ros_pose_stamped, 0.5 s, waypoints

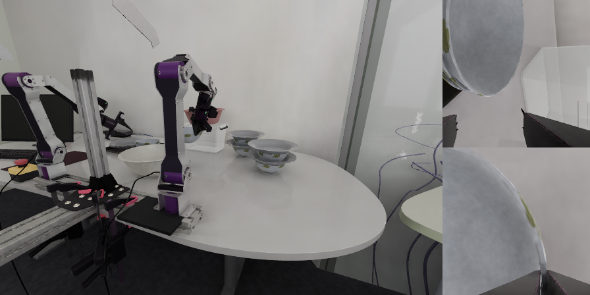R 345 -172 190, 25 42 -87, -42 -77 -48, 4. L 378 287 159, 75 -34 -56, 51 -23 83, 35. Camera -372 -583 348, 90 36 -27, 37 -93 0
right_pose: {position: {x: 0.3446, y: -0.1723, z: 0.1895}, orientation: {x: -0.938, y: 0.241, z: -0.071, w: 0.240}}
right_gripper: {position: 0.0043}
left_pose: {position: {x: 0.3781, y: 0.2875, z: 0.1587}, orientation: {x: 0.742, y: 0.480, z: 0.255, w: 0.392}}
left_gripper: {position: 0.0347}

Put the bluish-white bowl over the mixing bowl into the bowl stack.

right_pose: {position: {x: 0.3466, y: -0.1485, z: 0.1943}, orientation: {x: -0.962, y: 0.130, z: -0.026, w: 0.240}}
right_gripper: {position: 0.0000}
left_pose: {position: {x: 0.3763, y: 0.2106, z: 0.1932}, orientation: {x: 0.833, y: 0.360, z: 0.165, w: 0.386}}
left_gripper: {position: 0.0356}
